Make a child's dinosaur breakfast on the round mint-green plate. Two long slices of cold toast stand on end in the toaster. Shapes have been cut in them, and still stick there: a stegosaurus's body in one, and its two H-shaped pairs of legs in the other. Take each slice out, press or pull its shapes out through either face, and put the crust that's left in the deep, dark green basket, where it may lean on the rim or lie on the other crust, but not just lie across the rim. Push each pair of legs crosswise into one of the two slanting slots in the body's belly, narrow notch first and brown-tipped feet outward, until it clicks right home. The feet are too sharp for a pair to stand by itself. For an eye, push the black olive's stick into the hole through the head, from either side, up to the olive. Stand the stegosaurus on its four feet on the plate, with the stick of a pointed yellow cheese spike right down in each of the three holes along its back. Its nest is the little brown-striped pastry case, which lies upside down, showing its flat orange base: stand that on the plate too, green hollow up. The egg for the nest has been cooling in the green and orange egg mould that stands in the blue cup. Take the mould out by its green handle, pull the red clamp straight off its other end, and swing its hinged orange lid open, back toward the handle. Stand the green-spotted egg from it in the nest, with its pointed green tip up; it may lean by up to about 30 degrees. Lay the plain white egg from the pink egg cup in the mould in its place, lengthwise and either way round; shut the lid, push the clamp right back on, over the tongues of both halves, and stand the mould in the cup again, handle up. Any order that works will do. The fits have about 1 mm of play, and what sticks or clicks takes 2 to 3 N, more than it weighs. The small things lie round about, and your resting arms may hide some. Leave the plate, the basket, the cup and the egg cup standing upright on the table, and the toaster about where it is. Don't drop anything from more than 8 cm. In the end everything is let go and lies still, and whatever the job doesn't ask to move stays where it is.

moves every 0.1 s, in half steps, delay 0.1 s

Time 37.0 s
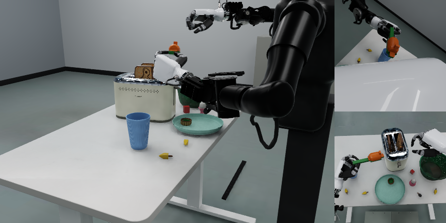C518 R527519569460542419415450516013e638508615 L505533515519448583402490515014e556546411

R457496487490488494500
R462500466501482484490
R464506453507480476490
R469504433514480470500
R474510421518480466500
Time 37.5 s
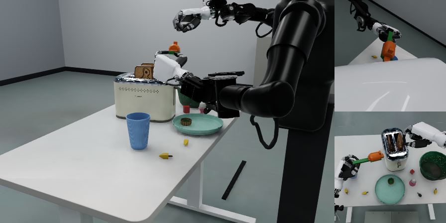C518 R516520565475542413408461508000e623509613 L505533515519448583402490515014e556546411

R477512419520486469500
R479514425521492471500
R484514440517496477500
R487510455512498484500
R494506476507500492500
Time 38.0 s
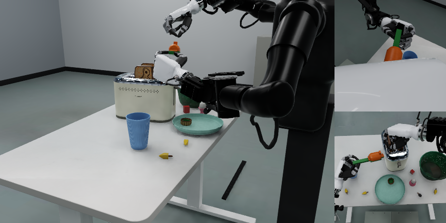C518 R511524548497559420401487495000e604501603 L505533515519448583402490515014e556546411

R499502489
hold
hold
hold
R501514493
R501524486499500503500
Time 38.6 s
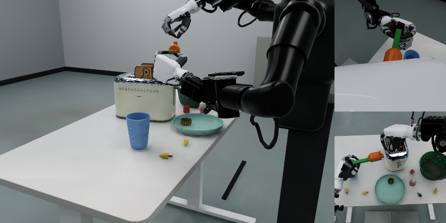C518 R510525545498562421401490494000e601500601 L505533515519448583402490515014e556546411

R501530484
R500528487
R498518488
R498508488
R498490488
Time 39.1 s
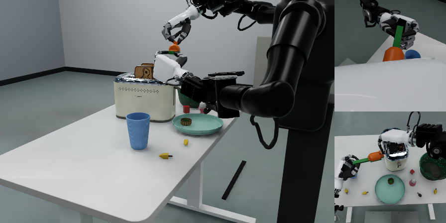C518 R510530541498562421401489495000e601502601 L505533515519448583402490515014e556546411

R500476487
R500466479
R499468478
R499472473
R498474471
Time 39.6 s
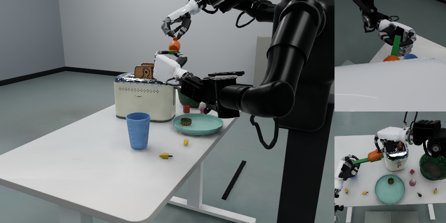C518 R510525538497562421401489495000e599500599 L505533515519448584402490515014e556546411

R497478470
R497480468
R497484465
R496488463
R496492463
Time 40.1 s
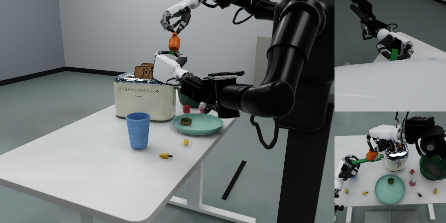C518 R509520530497562421401489495000e596497595 L504533515518448584402490515014e556546411

R496494463
R497498477
R496500480
R496502480
R496502480
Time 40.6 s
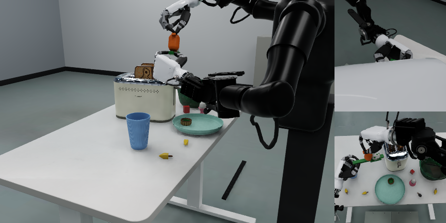C518 R508519523498561421401489494000e593496592 L504533515518448584402490515014e556546411

R498502488
R499502489
R498504488e499488494
R497506486e498488492
R498506488
